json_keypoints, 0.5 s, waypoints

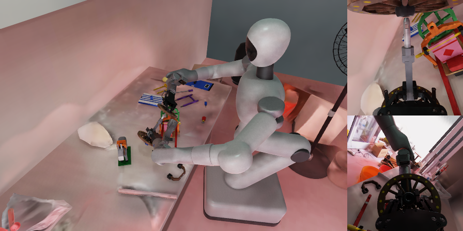R 476 71 259, -4 100 -7, 77 7 63, 26. L 559 147 148, 37 -87 -31, -76 -9 -65, 12. Camera 349 975 1016, 8 -74 -66, -99 -11 0
{"right": {"points": [480.3, -49.1, 267.2, 458.1, 68.9, 245.0, 493.1, 72.1, 273.8]}, "left": {"points": [514.5, 251.5, 185.1, 547.1, 145.1, 137.6, 571.3, 148.1, 158.2]}}

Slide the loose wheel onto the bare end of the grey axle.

{"right": {"points": [488.8, -40.3, 255.3, 476.3, 78.6, 240.9, 491.7, 80.0, 253.6]}, "left": {"points": [514.6, 251.8, 185.2, 551.9, 145.9, 141.5, 567.0, 147.8, 154.5]}}
